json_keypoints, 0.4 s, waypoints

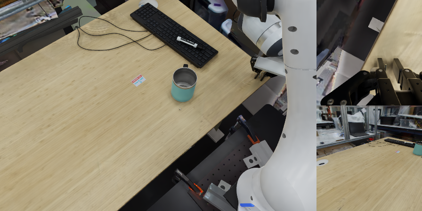R 277 -396 13, 1 2 -100, 90 43 2, 20. Camera 117 286 842, 35 -29 -89, -64 -77 0
{"arm": {"points": [275.4, -399.3, 133.1, 259.0, -405.0, 12.7, 294.6, -387.8, 13.5]}}

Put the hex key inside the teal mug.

{"arm": {"points": [275.7, -399.0, 133.1, 267.7, -400.7, 12.9, 285.9, -392.0, 13.3]}}
